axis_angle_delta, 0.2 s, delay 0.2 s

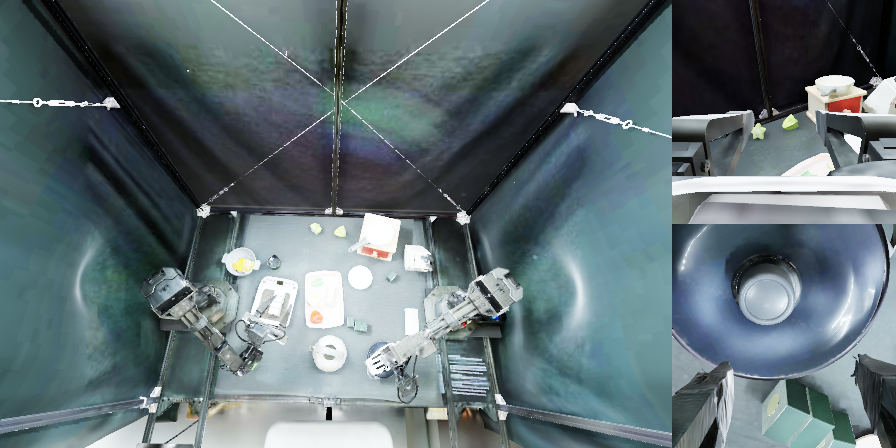R -169 -178 136, -2 1 -100, -43 90 2, 45. L -22 161 244, 88 -48 0, -48 -87 -9, 50. Camera -218 7 1238, 44 -1 -90, 2 -100 2

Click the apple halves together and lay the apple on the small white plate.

right position: 4.6 6.1 0.3; rotation: -0.03 0.11 0.99 4.4; gripper: 6.4
left position: 0.0 0.0 0.0; gripper: 5.0
